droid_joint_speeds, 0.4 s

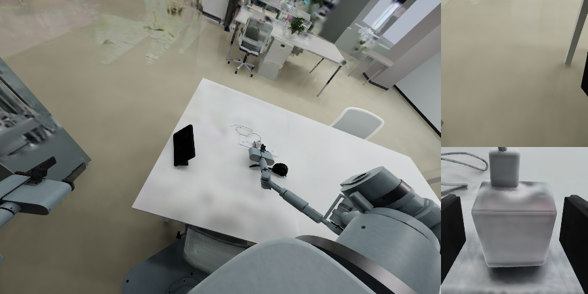R joints 115 -51 -108 -69 125 -39 -64, 534 -763 35, 71 -61 -34, -65 -76 0, 57. L joints -112 -78 121 -114 -8 36 3, 677 190 193, 75 -52 -40, -58 -82 -2, 88. Base. Head -34 60. Camera 254 -29 803, 38 -48 -80, -49 -83 27

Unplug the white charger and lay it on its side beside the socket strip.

[0.00, 0.00, 0.00, 0.01, -0.01, -0.01, 0.00, 0.74, 0.00, 0.00, 0.00, 0.00, 0.00, 0.00, 0.00, 0.00, 0.000, 0.000, 0.000, 0.00, 0.00]
